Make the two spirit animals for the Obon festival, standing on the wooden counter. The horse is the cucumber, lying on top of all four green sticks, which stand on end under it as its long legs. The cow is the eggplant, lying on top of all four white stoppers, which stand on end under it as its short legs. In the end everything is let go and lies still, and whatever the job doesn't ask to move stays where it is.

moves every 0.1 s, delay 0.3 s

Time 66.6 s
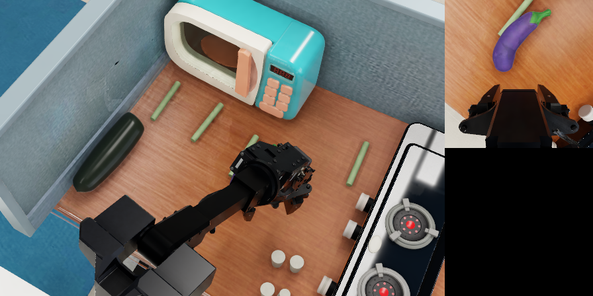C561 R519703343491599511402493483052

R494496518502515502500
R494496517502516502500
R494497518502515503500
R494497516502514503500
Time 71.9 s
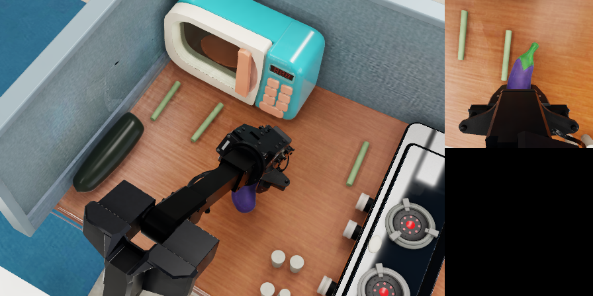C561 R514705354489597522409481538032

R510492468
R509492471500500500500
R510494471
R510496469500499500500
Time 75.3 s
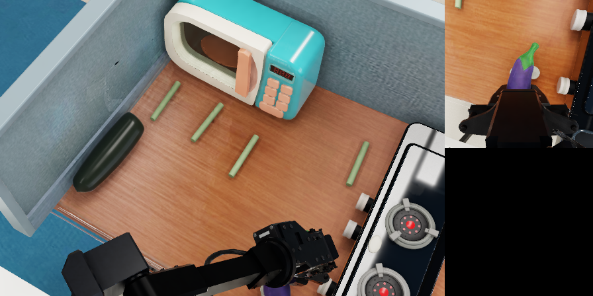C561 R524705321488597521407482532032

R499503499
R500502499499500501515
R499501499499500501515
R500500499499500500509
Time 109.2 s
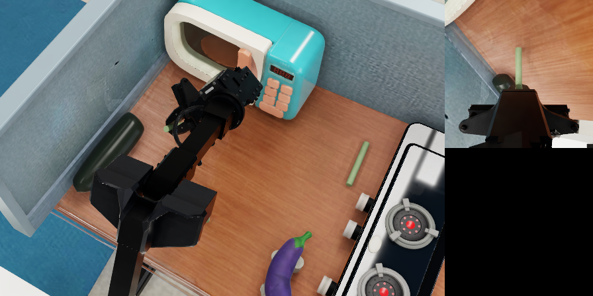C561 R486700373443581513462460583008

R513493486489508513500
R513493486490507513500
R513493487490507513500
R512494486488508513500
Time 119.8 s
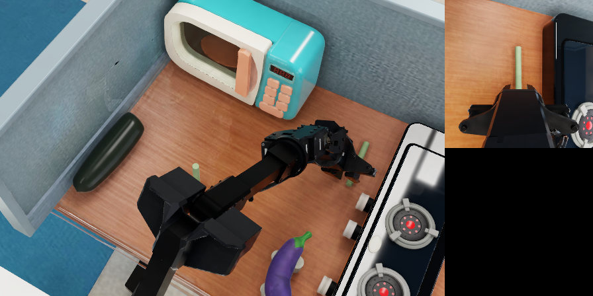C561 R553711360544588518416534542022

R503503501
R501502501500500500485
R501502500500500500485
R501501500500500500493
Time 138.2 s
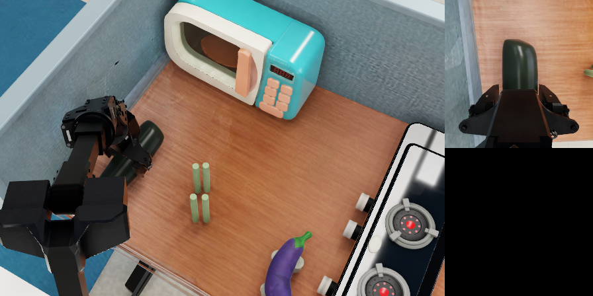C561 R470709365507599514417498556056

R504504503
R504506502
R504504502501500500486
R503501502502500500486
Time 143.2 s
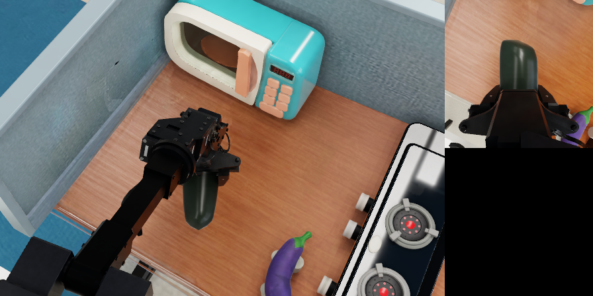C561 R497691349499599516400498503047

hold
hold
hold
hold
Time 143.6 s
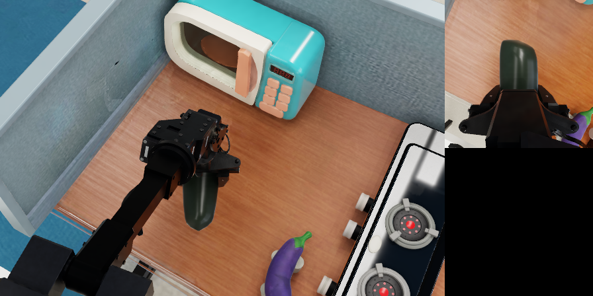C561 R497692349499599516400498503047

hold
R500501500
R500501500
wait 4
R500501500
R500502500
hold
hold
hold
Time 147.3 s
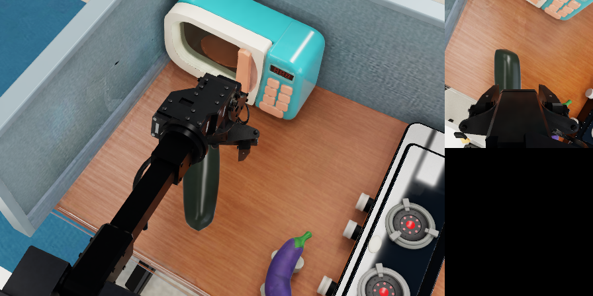C561 R502676351499598517400499503055

hold
hold
hold
hold
hold
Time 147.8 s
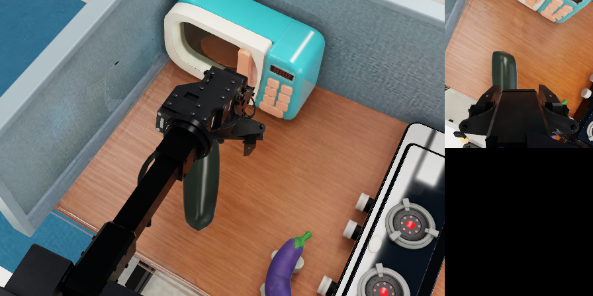C561 R504674351499598518400499504055

hold
hold
hold
hold
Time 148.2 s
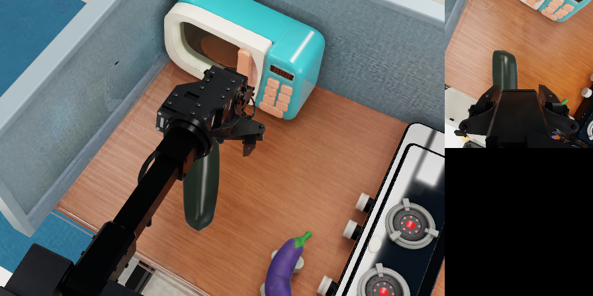C561 R504674351499599517400498504055

hold
hold
hold
hold
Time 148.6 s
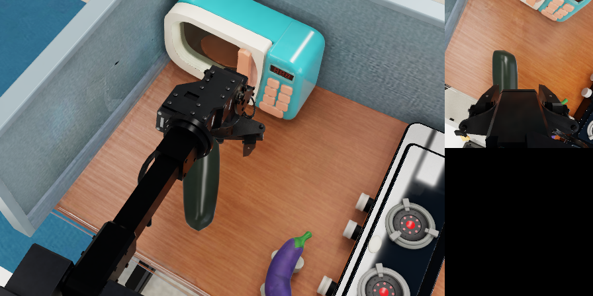C561 R504674351499599517400498504055

done
